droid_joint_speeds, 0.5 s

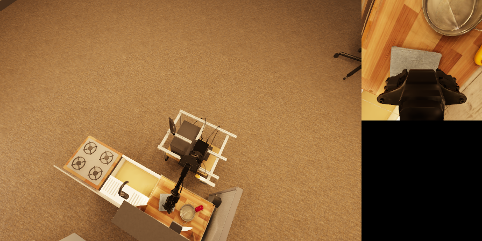R joints -1 20 19 -1 52 -122, 330 -19 50, 1 -5 -100, 86 52 -2, 48. Camera 331 63 1338, -39 -21 -90, -47 88 0

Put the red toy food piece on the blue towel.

[0.36, -0.13, 0.20, 0.06, -0.05, 0.18, 0.00]
